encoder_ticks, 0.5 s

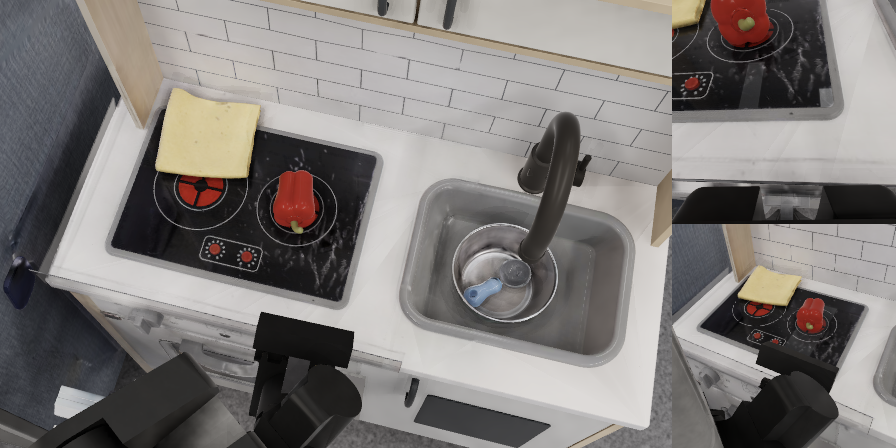R joints -35 98 7 44 -32 -22, 236 -70 8, 77 12 -63, 6 -99 -11, 8. Camera 52 -166 937, 37 9 -93, 24 -97 0
1653,3166,2125,2548,1679,1797,8

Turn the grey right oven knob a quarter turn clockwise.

1647,3155,2126,2528,1673,1796,24
